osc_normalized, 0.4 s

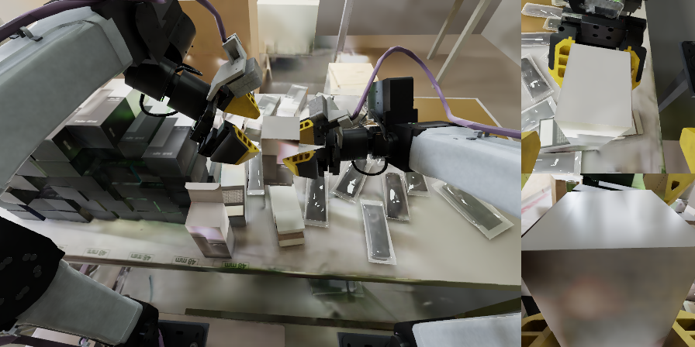R 304 -24 225, 6 98 -19, 99 -3 15, 47. L 285 41 286, 1 -80 -60, -100 -5 4, 93. Camera -17 -1 550, 62 7 -78, 6 -100 -4

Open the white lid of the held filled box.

[-0.008, -0.003, -0.020, -0.006, -0.054, 0.012, 0.09, 0.005, -0.024, -0.013, 0.001, 0.001, -0.026, -0.98]
